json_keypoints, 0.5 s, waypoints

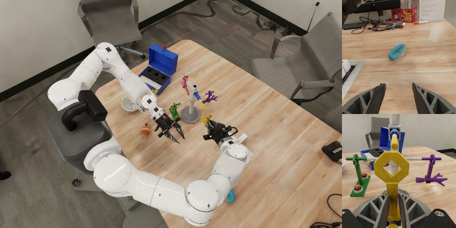R 503 -165 213, 25 91 -33, 96 -26 0, 12. L 342 -133 163, 13 -92 -38, -99 -9 -11, 33. Camera 44 -447 1146, 31 41 -86, 79 -61 0
{"right": {"points": [472.6, -273.7, 252.9, 487.4, -160.6, 212.7, 517.8, -168.9, 212.8]}, "left": {"points": [326.0, -23.4, 208.6, 315.6, -135.8, 160.0, 367.6, -130.9, 166.0]}}

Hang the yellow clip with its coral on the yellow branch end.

{"right": {"points": [482.4, -252.4, 260.3, 499.5, -139.5, 221.6, 523.1, -145.7, 221.6]}, "left": {"points": [326.0, -23.6, 208.8, 315.4, -135.9, 160.1, 368.0, -130.9, 166.1]}}
